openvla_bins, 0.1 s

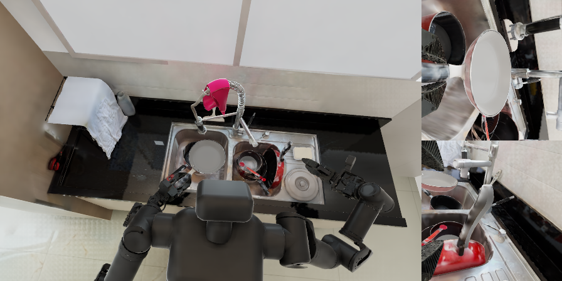R 441 103 1140, -67 -40 63, 49 41 77, 95. L -121 191 1228, 59 -43 68, 75 61 -26, 28. Camera 1258, 2 -41 -91

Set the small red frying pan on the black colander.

131 130 129 124 127 137 255 137 128 129 128 127 128 0
